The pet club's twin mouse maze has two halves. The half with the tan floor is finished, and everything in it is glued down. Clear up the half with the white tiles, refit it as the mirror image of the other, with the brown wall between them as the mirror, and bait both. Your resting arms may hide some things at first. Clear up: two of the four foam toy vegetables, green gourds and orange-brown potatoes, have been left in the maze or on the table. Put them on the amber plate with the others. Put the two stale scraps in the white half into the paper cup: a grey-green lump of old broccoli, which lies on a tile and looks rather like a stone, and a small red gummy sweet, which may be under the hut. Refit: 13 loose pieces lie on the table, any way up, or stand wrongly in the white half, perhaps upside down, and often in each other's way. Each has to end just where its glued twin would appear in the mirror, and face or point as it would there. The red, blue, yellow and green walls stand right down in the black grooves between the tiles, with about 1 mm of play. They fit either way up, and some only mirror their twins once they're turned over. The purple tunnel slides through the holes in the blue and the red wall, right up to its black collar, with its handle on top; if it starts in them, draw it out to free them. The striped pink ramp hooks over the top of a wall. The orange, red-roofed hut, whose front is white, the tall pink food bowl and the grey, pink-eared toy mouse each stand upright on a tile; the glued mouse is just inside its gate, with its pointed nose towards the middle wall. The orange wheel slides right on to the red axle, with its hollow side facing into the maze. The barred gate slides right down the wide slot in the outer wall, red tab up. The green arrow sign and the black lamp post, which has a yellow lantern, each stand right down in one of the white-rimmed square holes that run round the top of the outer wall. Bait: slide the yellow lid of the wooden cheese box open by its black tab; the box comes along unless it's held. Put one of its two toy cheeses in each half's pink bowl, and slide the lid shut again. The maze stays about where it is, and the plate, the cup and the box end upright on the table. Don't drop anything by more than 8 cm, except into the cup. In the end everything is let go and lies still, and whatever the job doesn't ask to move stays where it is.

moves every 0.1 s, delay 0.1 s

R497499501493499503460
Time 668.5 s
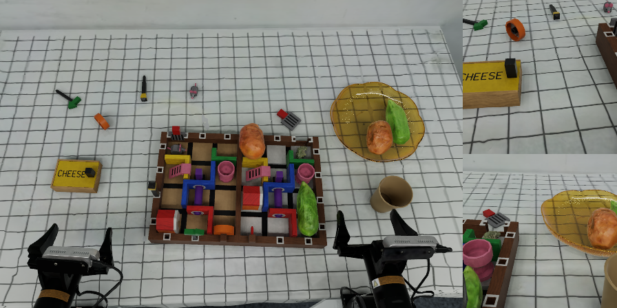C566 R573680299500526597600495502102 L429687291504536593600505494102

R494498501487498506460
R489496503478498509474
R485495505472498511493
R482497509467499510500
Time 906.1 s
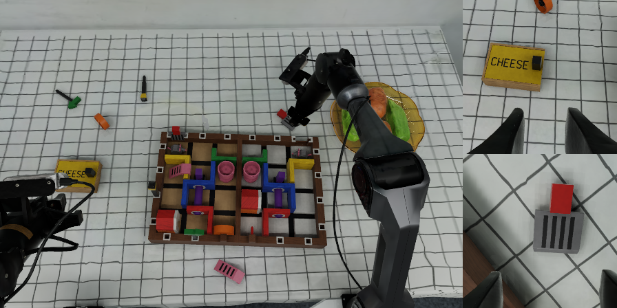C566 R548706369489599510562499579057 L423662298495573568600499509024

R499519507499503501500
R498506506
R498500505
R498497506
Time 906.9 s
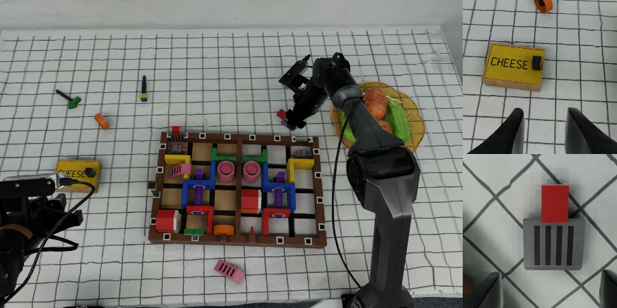C566 R548709370489599509563500578057 L423662298495573568600499509024

hold
hold
hold
hold
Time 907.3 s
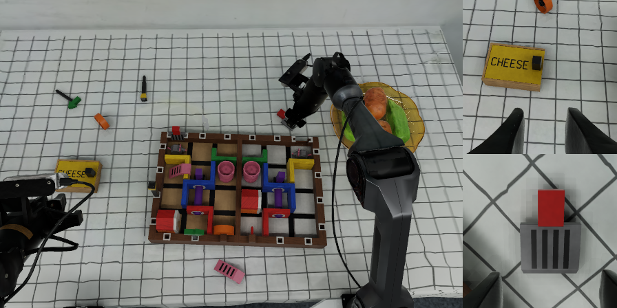C566 R548709370489599510563499578057 L423662298495573568600499509024

R498508502500501499500
R497517504499502499500
R496523504
R497524503
R498515502
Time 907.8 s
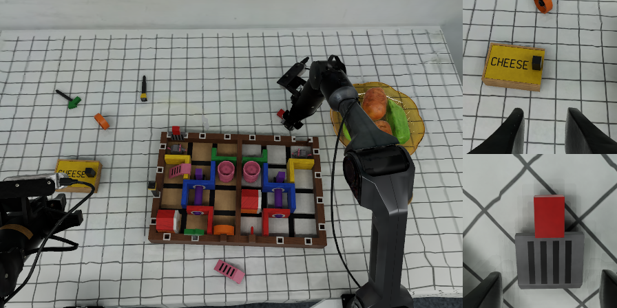C566 R547715372489599509565500576057 L423662298495573568600499509024

R499508500
R500503499
R500502498
R500502497500499499460
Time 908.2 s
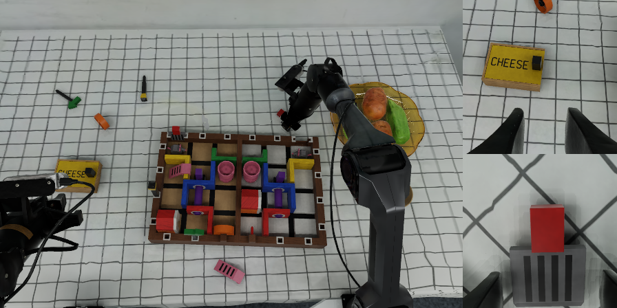C566 R546717372489599510565499576051 L423662298495573568600499509024

R500502497500499499460
R501502497500499499460
R501502498499499499460
R501501498499500499460
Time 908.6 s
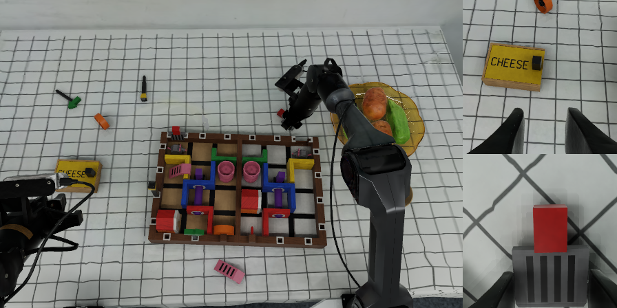C566 R546717372489599511565499576043 L423662298495573568600499509024

R501501498499500499460
R501501498
R501501498
R501501498
R500501498
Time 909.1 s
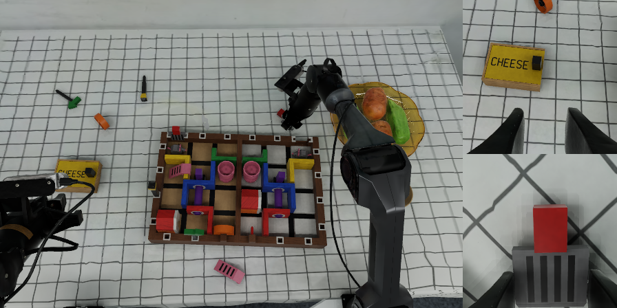C566 R546717372490599511565499576043 L423662298495573568600499508025

R500501498
hold
R500488499 L512495510499506497505
R500476499 L525490520499511493505
R488459506506499503490 L542484533498517488500
R475442515514499505490 L552481542498521485500
R463431523522499508490 L558478547500523483500
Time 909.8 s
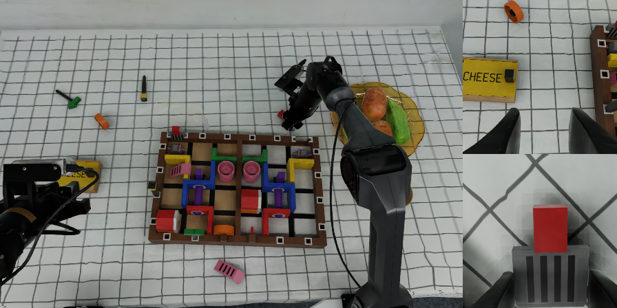C566 R544709372489599513564497577043 L436656309517573566599486491029

R455427526526499510490 L560477549501523483500
R452425525528499513490 L560476550503522482500
R452425521527499514490 L559476551504520481500
R453424515526499515490 L558477553505519481500
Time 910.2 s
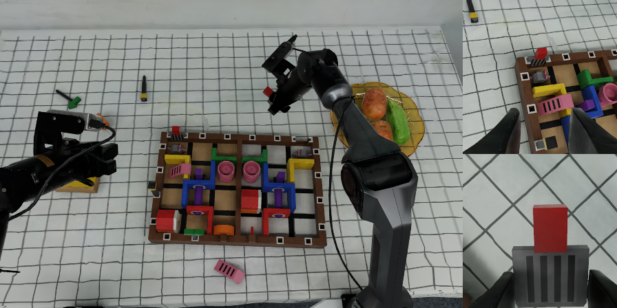C566 R531691377480592534563486577043 L452650323543567561590469470029

R456424511525499515490 L558477553506518480500
R458423506524499515490 L557478555507516479500
R459421503524499516490 L556480556507515478500
R462421499523499517490 L554483558508513478500
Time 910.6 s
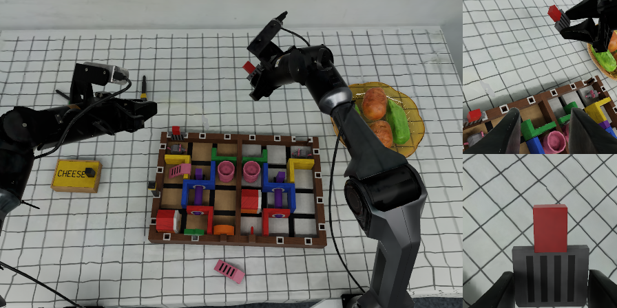C566 R515668378466576555564476573043 L472642345570547554572452450029

R465420496522499517490 L553485559509512477500
R472431495518500515490 L550490559510509476500
R479442494515500513490 L548494560510507476500
R488460497510501509490 L538498551508504480500
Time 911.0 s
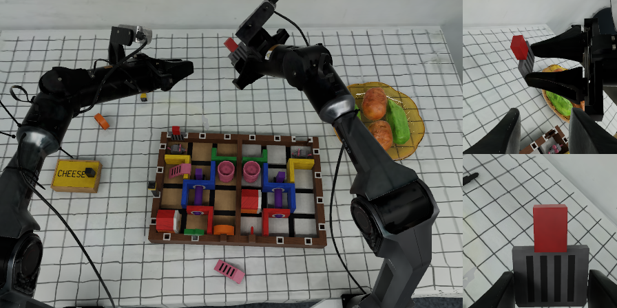C566 R507651376456562565566472570043 L488640365584522550553442438029

R494474500507501507490 L529501541507502483500
R498481501504501505490 L515500523504501490500
R499483502504501504490 L507499510503501495500
R499483502504501504490 L503498503
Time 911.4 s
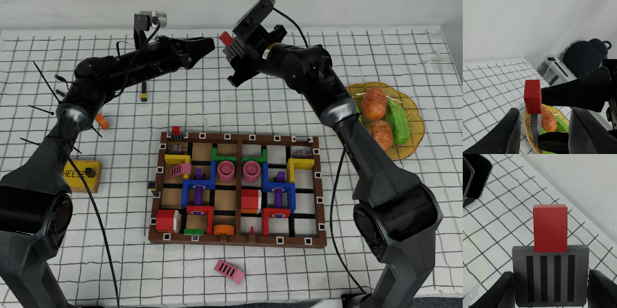C566 R506650376456561566566473570043 L493640373586511551546439435029

R499483502504501504490 L502498500
R499484502504500504490
R499487501503500503490 L502501500
R500491501 L502501500
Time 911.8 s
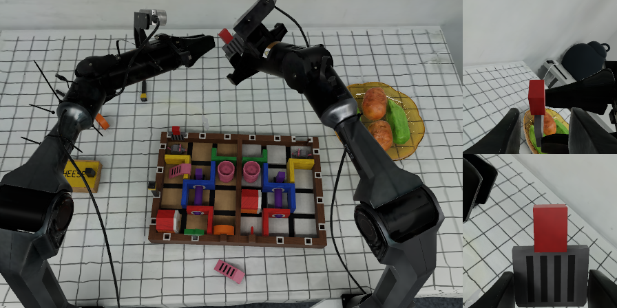C566 R505647376454558567568474569043 L493640374586511551546440435029

R501495502
R502498502
R502500501
R501502500
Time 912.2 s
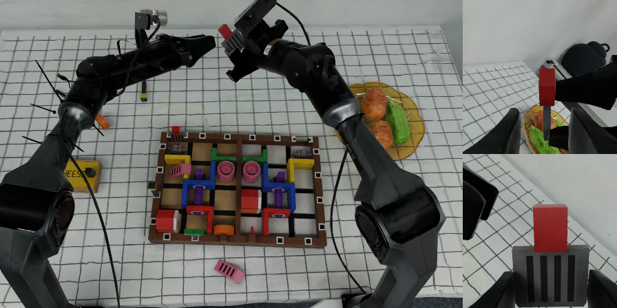C566 R506646377454556568568473568043 L494640374586510550546440434029

hold
hold
hold
L507501501500500499500
L515502503501501498500
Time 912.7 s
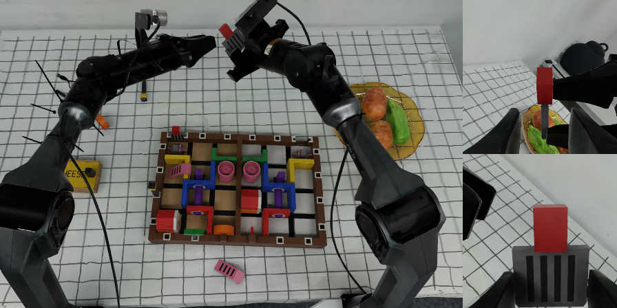C566 R506646377454556568568473568043 L495640373586509549544440434029

L520503507
L520503510
L517503513
L515503514499497500500
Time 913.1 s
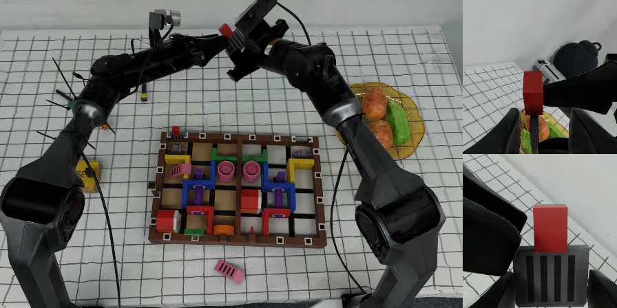C566 R506646377454557568568473568043 L502641376588507548542440432029

L509502510499497500500
L503503507499497501500
L499502504
L497502504
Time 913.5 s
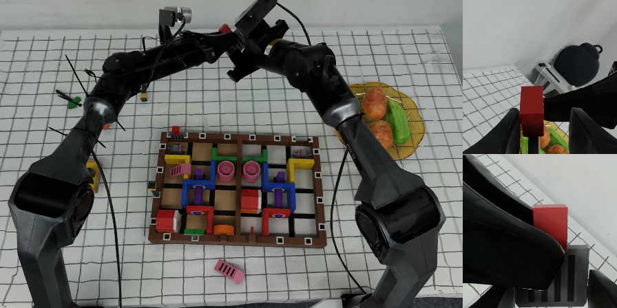C566 R506646377454557568568473568043 L504641377587507549543440432029

L497502503499498501471
L498502503499498501471
L499500500499500501485
L500500499500500501490
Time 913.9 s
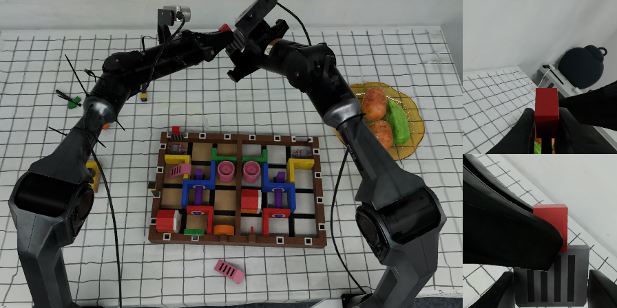C566 R506646376454556568568473568043 L503642378586508550544439434012

L500500499500500501490
L501500499500500500490
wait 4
R500500501500500500514
R500500501500500500512
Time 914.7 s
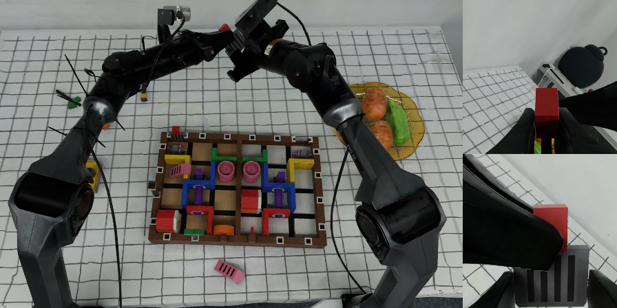C566 R506646376453557568568473568043 L503642378586508550544439434011

R500500501500500500510
L498499501
L496498502
L496498502
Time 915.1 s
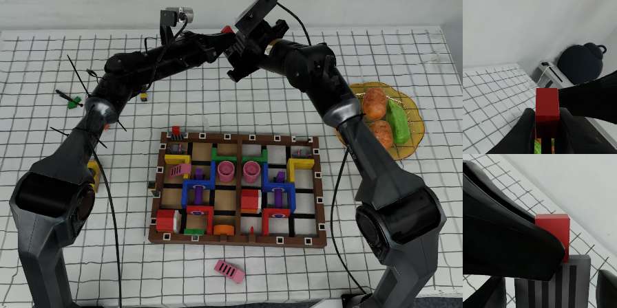C566 R506646376454557568568473569053 L505642378586509549544439434011

R505495493 L497498501
R509489486 L498498501
R509490487 L498499501
R506492491 L498499501
R503497494
R502500496
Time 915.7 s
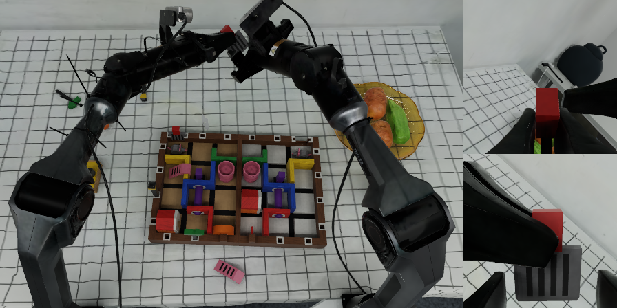C566 R507643374454556569568473568053 L504642378586508550544439434011

R502500496
R502499496
R502500496
R501500497
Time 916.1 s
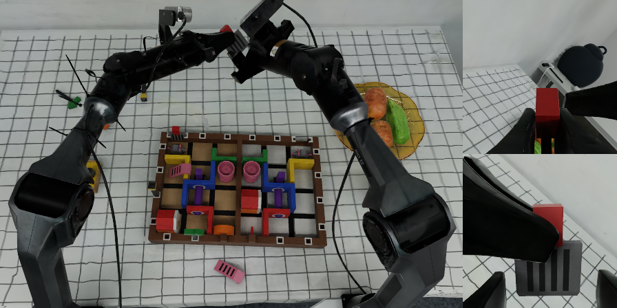C566 R508643374454556568568473568053 L504642378586508550544439434011

hold
hold
hold
hold
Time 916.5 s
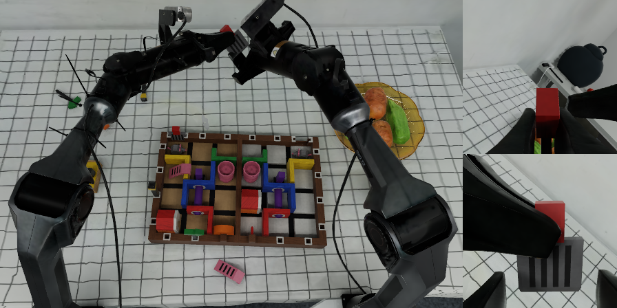C566 R508643373454557568568473568053 L504642378586508550544439434011

R516496495498504500500
R533493489497507500500
R554491480495512501500
R567489473494515502500
R571492465493517502500 L513508497504504504490
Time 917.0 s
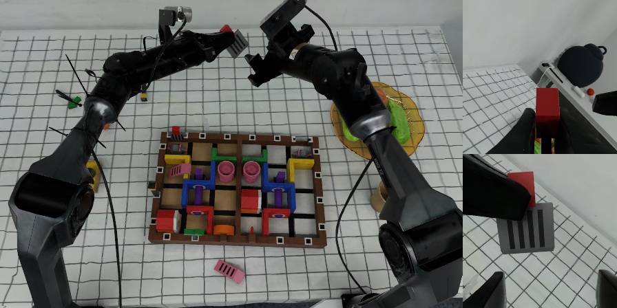C566 R522640368460559570575477563053 L504642378586508550544439434011

R571495460493518502500 L526517495507509508490
R568500455493519503500 L543530489512515512490
R566503451492519503500 L557545482513519516490
R561508447492520503500 L562554476515522518490
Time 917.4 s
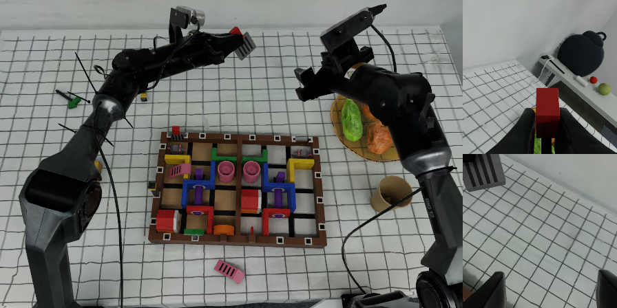C566 R546638353472563572587484547053 L513647377590513542542451423012

R558512443492520503500 L562556473516523518490
R553517440492521504500 L557557470516523517490
R549521438492521504500 L554557468516522516490
R543526436492522504500 L551559465516522516490
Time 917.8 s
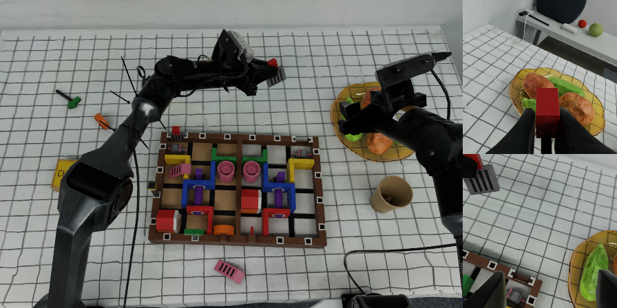C566 R566642331487569571597492525053 L534665368594526520527476407012

R539530434492522504500 L548560464517523515490
R533536435493523505500 L544562462516522515490
R529540436493523505500 L539563462515521514490
R519541455494517504500 L527556472510516510490
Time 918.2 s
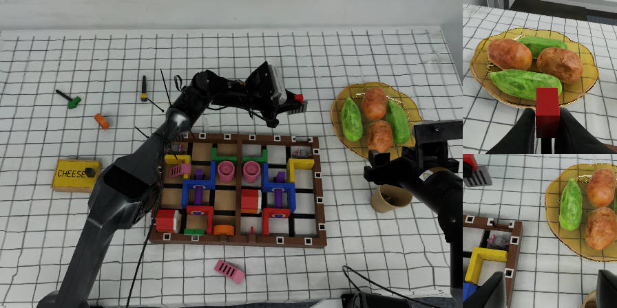C566 R576651312499573569600498503053 L546681359592538506509495401012

R512540473496510502500 L516548482506511507490
R506525489498505500500 L507531490502506503490
R504512498 L502518496500503502490
R503501503 L501509497
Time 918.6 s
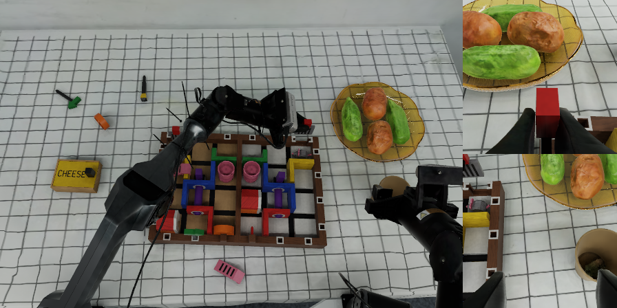C566 R578661304504576565600500495053 L550692354590543500500501400012

R503498504 L501507497
R503499503 L501507496
R503499503 L501508497
R503499503 L501507497
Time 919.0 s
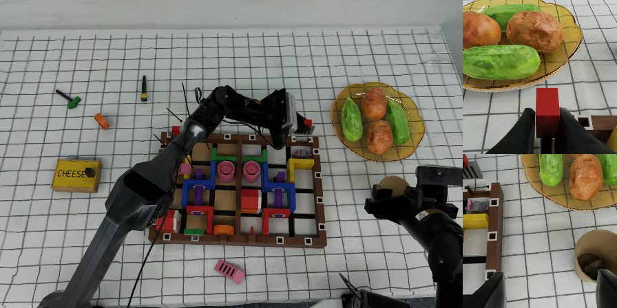C566 R579660304505575566600499494053 L550692354590543499499501400012

R502500502 L501506498
L501502499
hold
hold
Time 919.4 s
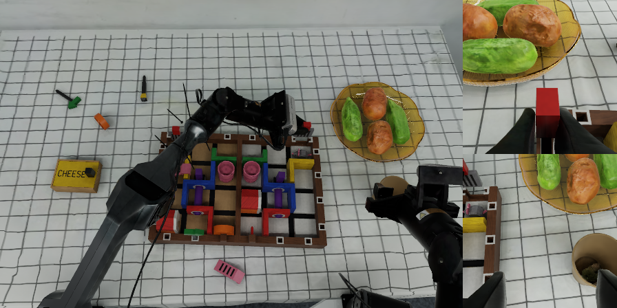C566 R579660305505574567600499494053 L550693354590543499499499400012

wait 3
L501501498
L502501496501501499490
L502502497
L502498499
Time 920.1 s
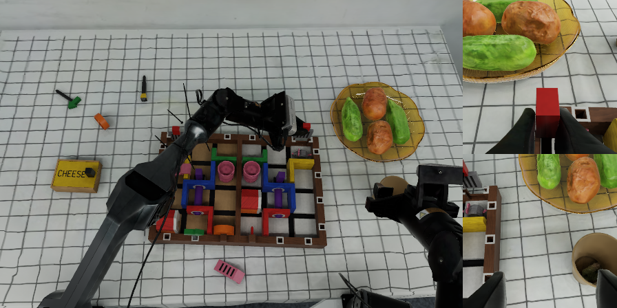C566 R579660305505575566600499494053 L549695353590544498498499400012

L502497500
L503500500
L503502500
L502505500
